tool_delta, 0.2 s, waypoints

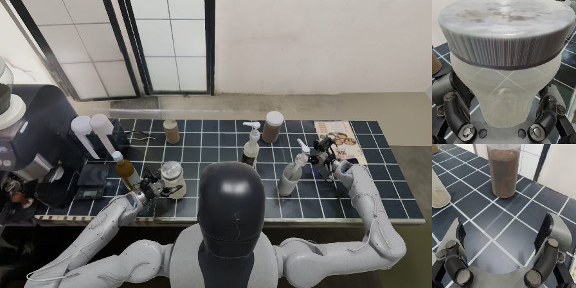R 454 983 657, -62 24 75, 77 0 64, 104. L -169 962 486, 76 9 64, 64 0 -77, 98. Camera 1117, 1 82 57, 100 -1 0

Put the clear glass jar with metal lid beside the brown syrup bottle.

R500500500500500500501 L506500500500502501489
